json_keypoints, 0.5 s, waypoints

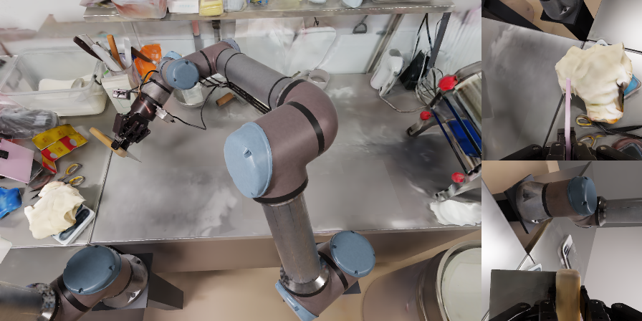R 334 303 267, -67 60 -42, -32 28 91, 28. L 314 631 276, 9 -49 -87, -33 80 -49, 6. Camera -143 -31 923, 53 -3 -85, -6 -100 0
{"right": {"points": [414.7, 230.4, 318.1, 341.5, 296.2, 245.4, 326.1, 309.8, 289.1]}, "left": {"points": [303.4, 690.3, 379.7, 309.5, 641.5, 269.4, 318.2, 620.4, 282.3]}}

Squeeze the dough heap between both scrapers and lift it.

{"right": {"points": [411.5, 216.3, 306.3, 341.6, 280.8, 232.3, 333.3, 288.2, 249.5]}, "left": {"points": [324.2, 669.8, 349.3, 325.8, 612.3, 243.5, 331.2, 595.9, 254.4]}}
